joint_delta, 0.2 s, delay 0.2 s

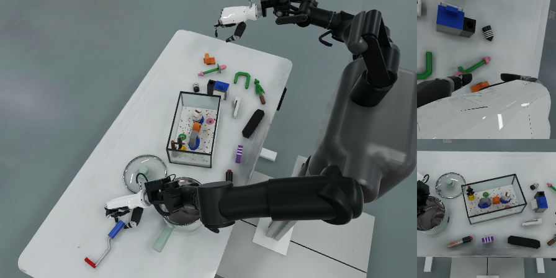R joints 22 -48 75 80 -115 19 13, 485 -347 203, 28 44 -85, 90 20 39, 37, tips -29 95 192, -31 166 205, -32 117 142, -51 122 141, -69 129 139. L joints -67 14 37 -38 85 -4 33, 521 409 8, 7 62 -78, 99 -16 -4, 32, tips 12 97 200, 12 160 209, 20 115 147, 38 118 146, 56 125 146. Camera 148 525 1002, 21 -46 -86, -91 -41 0

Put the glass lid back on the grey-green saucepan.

R500500500500500500500503t500501500i500499500 L450543502413500486531507t500501500i500500500
